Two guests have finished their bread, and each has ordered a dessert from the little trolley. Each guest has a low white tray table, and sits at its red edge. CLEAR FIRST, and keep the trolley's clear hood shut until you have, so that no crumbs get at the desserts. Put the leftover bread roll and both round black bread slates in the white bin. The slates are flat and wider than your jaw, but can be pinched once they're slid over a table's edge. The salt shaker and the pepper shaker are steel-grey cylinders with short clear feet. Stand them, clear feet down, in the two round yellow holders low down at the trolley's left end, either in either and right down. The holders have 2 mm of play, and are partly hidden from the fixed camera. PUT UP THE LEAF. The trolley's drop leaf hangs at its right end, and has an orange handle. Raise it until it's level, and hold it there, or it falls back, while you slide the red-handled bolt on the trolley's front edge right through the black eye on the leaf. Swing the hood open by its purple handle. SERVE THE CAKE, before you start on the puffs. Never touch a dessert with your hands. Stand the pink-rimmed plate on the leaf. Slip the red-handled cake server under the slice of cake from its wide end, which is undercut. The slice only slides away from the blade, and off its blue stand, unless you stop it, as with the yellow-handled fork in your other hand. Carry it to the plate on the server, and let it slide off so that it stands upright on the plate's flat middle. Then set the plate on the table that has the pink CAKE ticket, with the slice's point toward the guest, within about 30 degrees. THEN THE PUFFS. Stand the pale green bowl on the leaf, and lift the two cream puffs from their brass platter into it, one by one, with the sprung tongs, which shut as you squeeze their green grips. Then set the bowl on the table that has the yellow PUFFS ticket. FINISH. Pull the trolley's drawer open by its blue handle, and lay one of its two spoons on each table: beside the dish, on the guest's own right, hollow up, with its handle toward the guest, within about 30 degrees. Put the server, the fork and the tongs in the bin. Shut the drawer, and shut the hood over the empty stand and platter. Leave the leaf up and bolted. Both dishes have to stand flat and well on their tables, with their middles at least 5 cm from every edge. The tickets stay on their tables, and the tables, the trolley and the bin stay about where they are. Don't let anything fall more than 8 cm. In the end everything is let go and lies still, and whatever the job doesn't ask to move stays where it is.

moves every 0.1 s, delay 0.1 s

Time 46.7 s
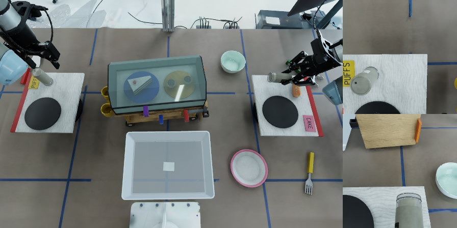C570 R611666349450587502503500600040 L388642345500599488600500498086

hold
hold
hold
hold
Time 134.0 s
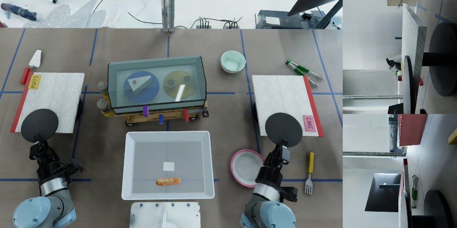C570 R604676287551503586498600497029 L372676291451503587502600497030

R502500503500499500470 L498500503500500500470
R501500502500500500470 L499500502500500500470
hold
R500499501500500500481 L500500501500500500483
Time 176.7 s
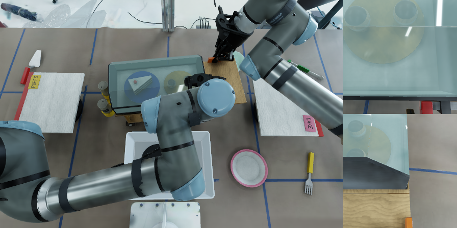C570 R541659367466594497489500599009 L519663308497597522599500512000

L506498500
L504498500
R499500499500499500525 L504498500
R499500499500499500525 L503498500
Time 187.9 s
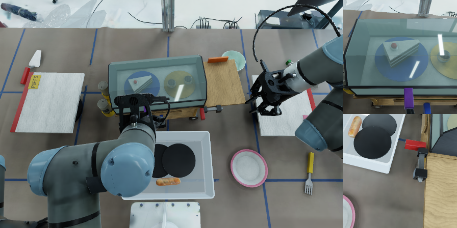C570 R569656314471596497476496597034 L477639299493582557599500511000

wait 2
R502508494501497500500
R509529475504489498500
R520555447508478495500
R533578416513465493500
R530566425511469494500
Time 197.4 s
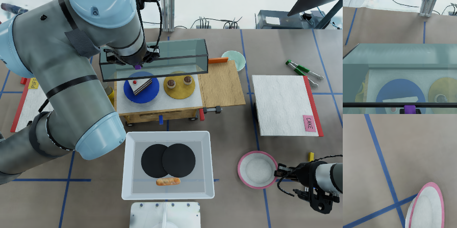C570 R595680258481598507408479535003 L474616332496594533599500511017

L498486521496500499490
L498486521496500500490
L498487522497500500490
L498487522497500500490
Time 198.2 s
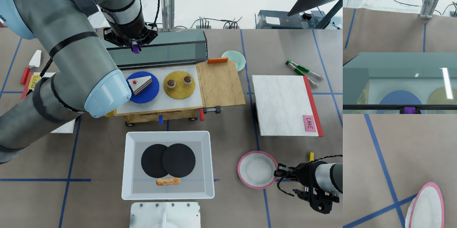C570 R594680258481598507408479535004 L472611343497596526599500510017

L497491523496499499490
L497491523497500500490
L497492524497500500490
L497492524497500500490
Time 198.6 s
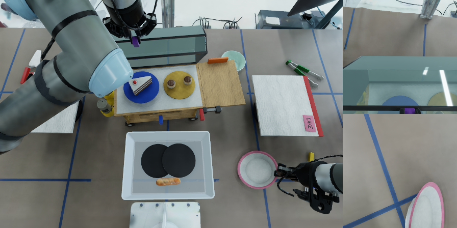C570 R594680258481598507408479535003 L472610348498597523599500511017

L497493524497500500490
L497494524496500500490
L497494524496500500490
L497495524496500499490
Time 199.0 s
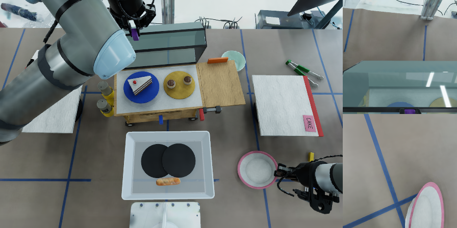C570 R594680258481598507408479535003 L471609354498598520599500511017

L497496524496500499490
L497497524496500499490
L497497524497500500490
L497498524497499500490
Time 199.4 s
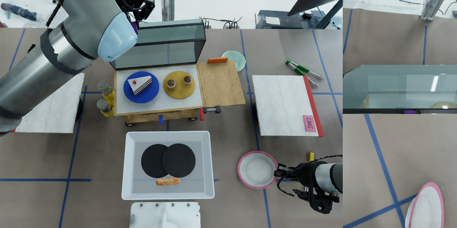C570 R594680258481598507408479535003 L471608360498599516599500510017

L497499524497499500490
L497499524496499500490
L497500523496500500490
L497500523496500500490
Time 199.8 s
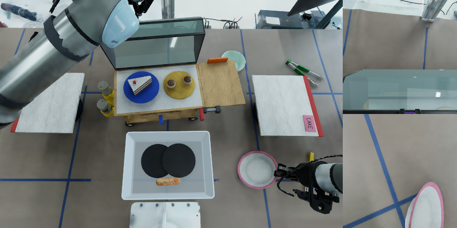C570 R594680258481598507408479535003 L470609366499599513599500511017

L497501522496500500490
L498500518
L499499512
L499499507
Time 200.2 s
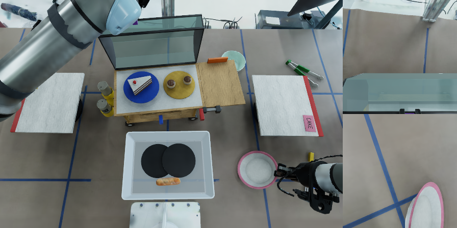C570 R594680258481598507408479535003 L469609371499599510599500511017

L500498504500500500523
L500497502500500500523
L500497501500500500523
L500497500501500500523
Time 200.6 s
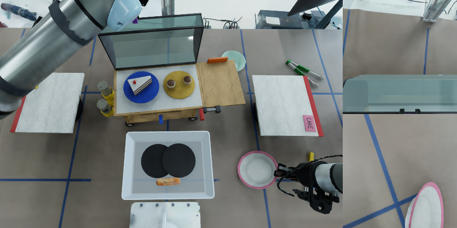C570 R594680258481598507408479535003 L469610372499600509599500511020

L501497499500500500517
L502498499
L502498498
L502499499
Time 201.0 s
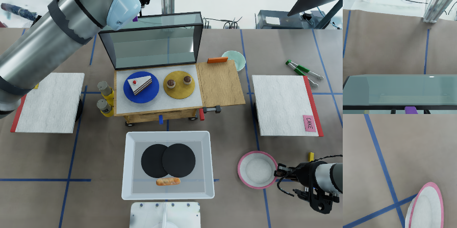C570 R594680258481598507408479535003 L469609372499600509599500511040

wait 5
L500497499
L500492499
L500489499
L500486499
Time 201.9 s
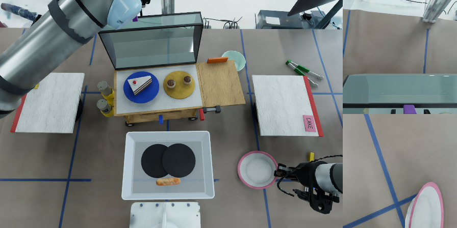C570 R594680258481598507408479535003 L469608372499600509599500511040

L499485500
L499486500
L499487500
L499487500
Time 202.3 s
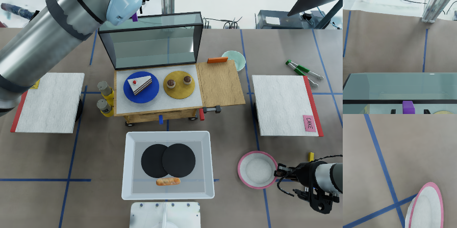C570 R594680258481598507408479535003 L470605371499600509599500511040

L498488500
L498489500
L498491500
L499491500
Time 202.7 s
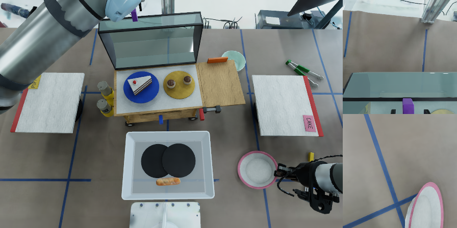C570 R594680258481598507408479535003 L470603371499600509599500511040

L499492500
L499492501
L499493501
L499493501
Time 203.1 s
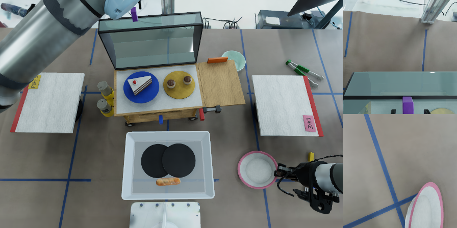C570 R594680258481598507408479535003 L470601371499600509599500511040

L499494501
L499494501
L498494500
L498494500
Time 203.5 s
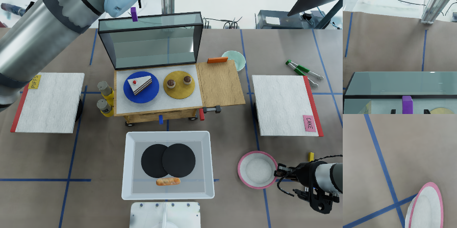C570 R594680258481598507408479535003 L470600371499600509599500511040

L498494500
L499494501
L499494501
L499494501
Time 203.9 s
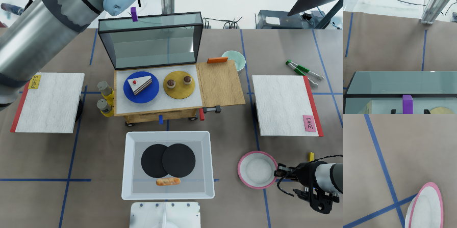C570 R594680258481598507408479535003 L470599371499600509599500511040

L499494501
L498495501
L498496501
L498497501
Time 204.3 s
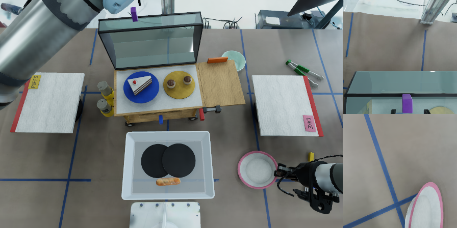C570 R594680258481598507408479535003 L470598371499600509599500511040

L499498501
L499498501
L499498501
hold
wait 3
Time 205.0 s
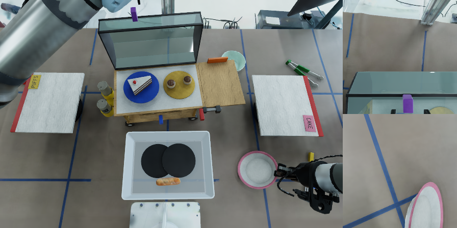C570 R594680258481598507408479535003 L469597371499600509599500511040

hold
L485506506502503499500
L450517518506509499500
L415525526510516498500
L405527527510518498500
L422521520508514499500
L447514512506510499500
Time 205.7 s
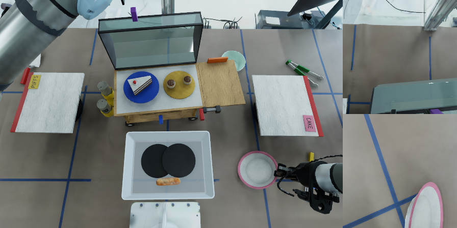C570 R594680258481598507408479535003 L454602376501599516600498500040

L470508506503505500500
L485505502502503500500
L493503501
L496502500
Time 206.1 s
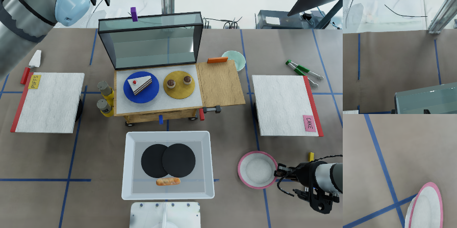C570 R594680258481598507408479535003 L444604378503598519600498494040

L498501500
hold
hold
hold
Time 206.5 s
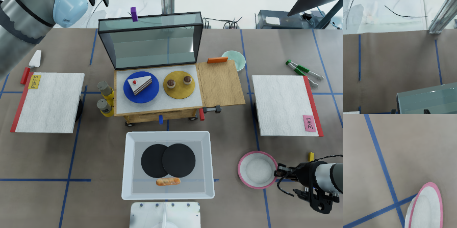C570 R594680258481598507408479535003 L444605378503598520600498493040

hold
L498503502
L490511508
L477524517
L459540527501501500500
L439556535501502500500
L419572540502503500500
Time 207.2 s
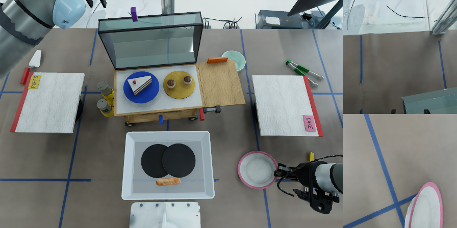C570 R594680258481598507408479535003 L439609382503598520600498493040

L399585542502504500500
L417569532502503500500
L402576528502504500500
L388582522502504500500
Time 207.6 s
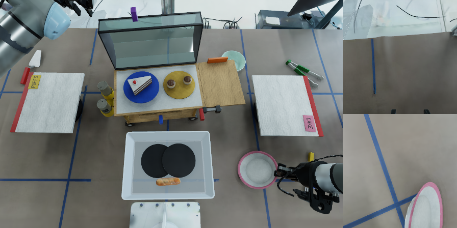C570 R594680258481598507408479535003 L419627392504598522600498490040

L407567515502503500500
L389575509502504500500
L417555504502503500500
L397565497502503500500
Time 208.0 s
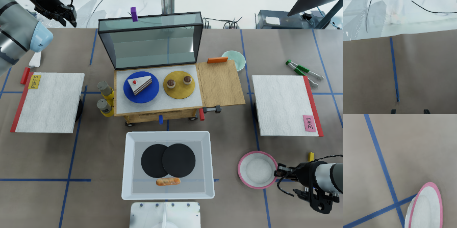C570 R594680258481598507408479535003 L395644396504597523599499487040

L380572488502504500500
L400559488502503500500
L386564478502503500500
L380564469502504500500
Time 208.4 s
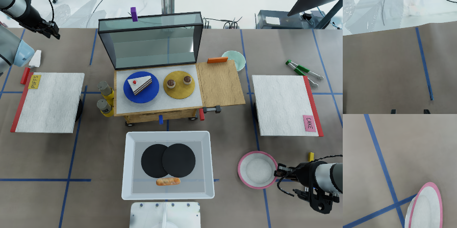C570 R594680258481598507408479535003 L371659395505597525599499484040

L404551473502503500500
L399551465502503500500
L402548460502503500500
L404545456502503501500
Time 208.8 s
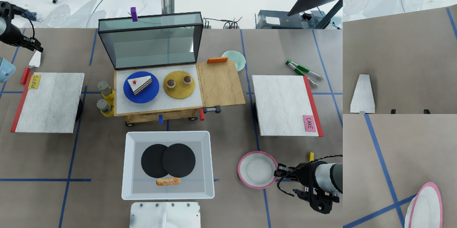C570 R594680258481598507408479535003 L345673389506596527598499482040

L414539457502502501500
L433530465
L455520476
L473512485
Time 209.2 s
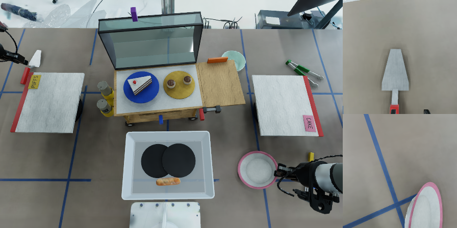C570 R594680258481598507408479535003 L325682379506596528598500480040

L486506492
L493503496
L496502498
L498501499
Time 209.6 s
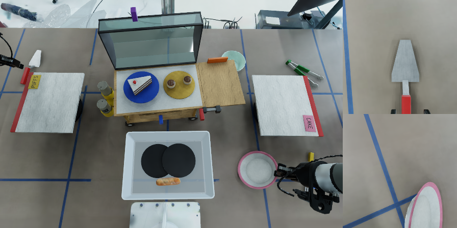C570 R594680258481598507408479535003 L320684377506596528598500480040

hold
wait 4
R492495507501502504496
R473481527503504513497
R449459556506507526496
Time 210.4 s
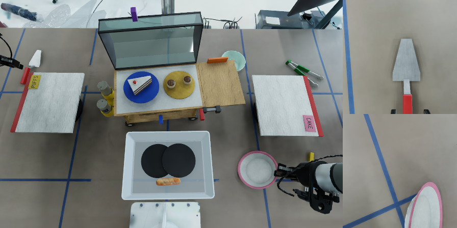C570 R594680258480598508409479535003 L320684376505596528598500480040

R431431584510507538496
R441438574509505533496
R443419583513502537497
R453412580514499535496
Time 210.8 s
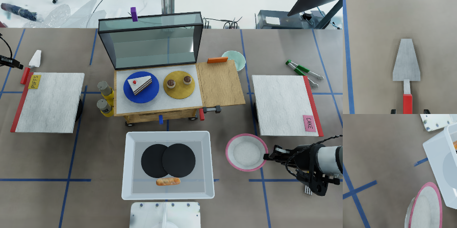C570 R581668274458589515419455538003 L320684376505596528598500480040

R463418569514498530496
R475437550511498521497
R486459531507498513497
R493478516504499507497
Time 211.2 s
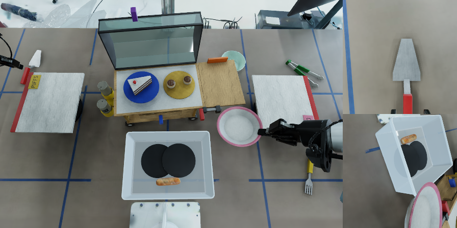C570 R571650290437574524433433531003 L320684376505596528598500480040

R496489508502500503497
R498495503
R498497501
R499498501
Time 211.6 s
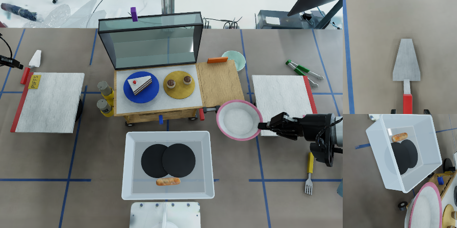C570 R570646293434571525435430529003 L320684376505596528598500480040

hold
hold
hold
hold
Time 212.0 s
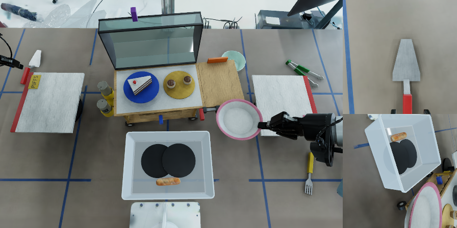C570 R570646294434571525436429529003 L320684376505596528598500480040

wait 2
R498505509500499501497
R491512535502499503497
R482517570504498505497
R474515603505498506497
R471508621506497506496
R477502599505498505497
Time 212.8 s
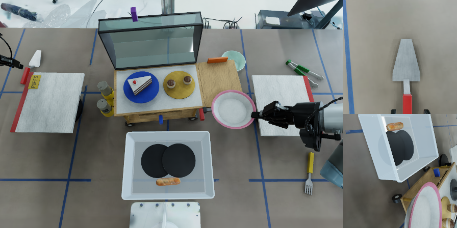C570 R565650311431567527438426526003 L320684376505596528598500480040

R482496582504498504497
R489495552503499502497
R494496531
R497498517
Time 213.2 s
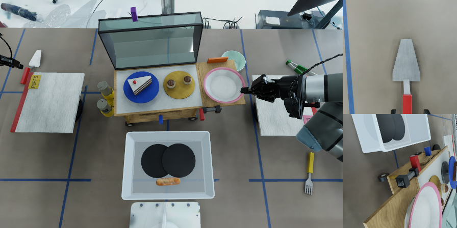C570 R561649328429564528440423523003 L320684377505596528598500480040

R499499508
R500500504
hold
hold
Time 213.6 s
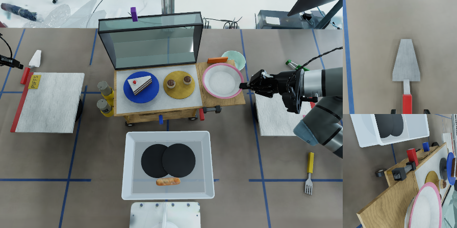C570 R561648331428564528440423522003 L320684377505596528598500480040

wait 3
L500506500
L500511499
L500517499
L500521498
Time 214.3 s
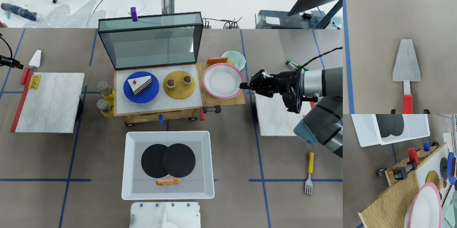C570 R561649331428564528440423522003 L320685377506596529598500480040

R499504499 L501523499
R499508500 L500523499
R499511500 L501524499
R500514501 L501524499
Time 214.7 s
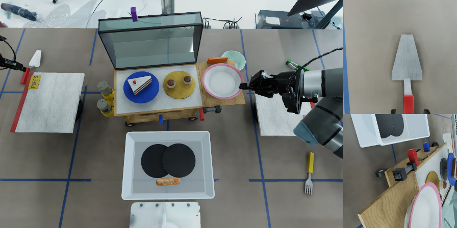C570 R561649331428564528440423522003 L320690376506596529598500480040

R500515501 L501524499
R500516501 L501523499
R500516501 L500523499
R500517501 L500523499
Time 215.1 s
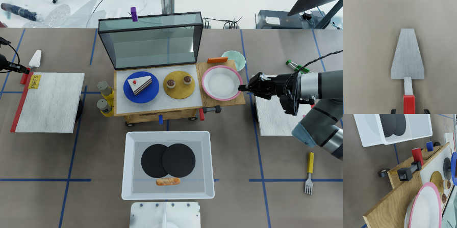C570 R561652331428564528440423522003 L320695376506596529598500480040

R500513501 L500518499
R500509501 L500513499
R500505501500500500515 L501508500500501500461
R500503501500500500515 L501505500500501500461
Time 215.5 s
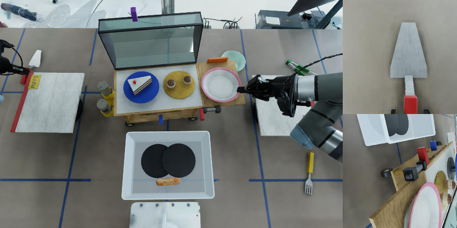C570 R561656331428564528440423522003 L320699376506596529598500480040

R500502501500500500515 L501503500500501500461
R500501500500500500515
R500500500500500500507 L500500500500500500473
L500499500500500500484
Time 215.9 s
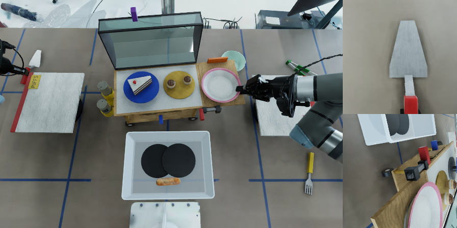C570 R561656331428564528440423522018 L320701376506596529598500479016

L500499499500500500484
L500499499500500500484
hold
hold
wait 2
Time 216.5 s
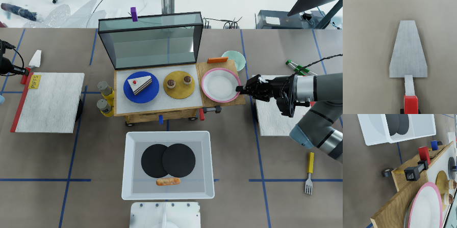C570 R561656331428564528440423522018 L320700376506596529598500479016

R504496499 L499495500
R509493497 L499490501
R512490496 L500485501
R515488495 L499481501
R516487495 L499479501
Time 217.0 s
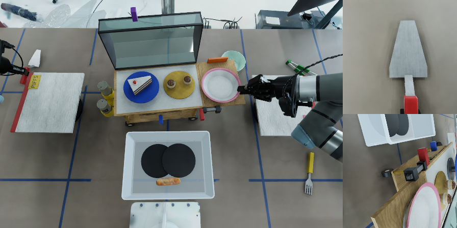C570 R562655330428564528440423522018 L320699376506596528598500479016

R516486495 L499478501
R513484496 L499478501
R511483497 L499478501
R507481498 L499478501
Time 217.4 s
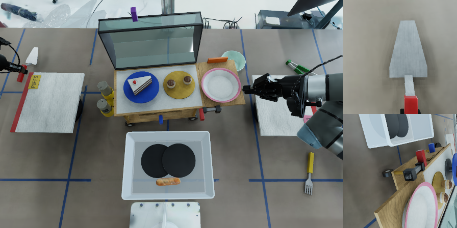C570 R566651329428564528440423522018 L320693376506596528598500479016

R505479499 L499478501
R503483500 L499483501
R502487500 L499488501
R501491500 L499493501
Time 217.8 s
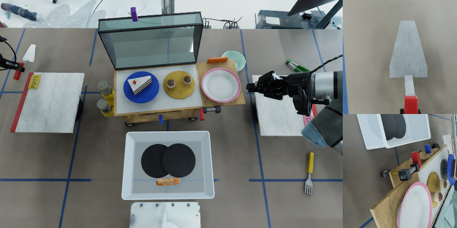C570 R567646329428564528440423522018 L320689376506596528598500479016

R501493500 L499496501
R501494500 L499498501
R501495500
R501496501
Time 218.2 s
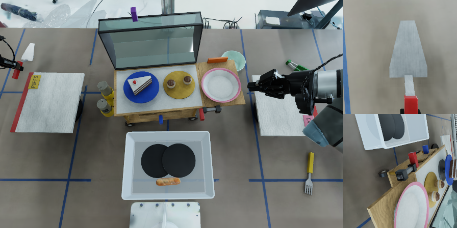C570 R567645329428564528440423522018 L320688376506596528598500479016

R501496501
R501496501
R500496501
R500496501
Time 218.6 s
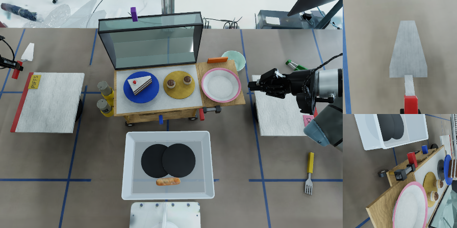C570 R567644329428564528440423522018 L320688376506596529598500479016

R500497500
R500498500
hold
hold
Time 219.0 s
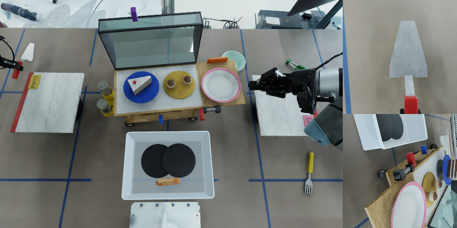C570 R567643329428564528440423522018 L320688376506596529598500479016

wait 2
R510508495499500497500
R534527478496501490500
R568550452492501480500
R600568425487501471500
R587558432488501474500
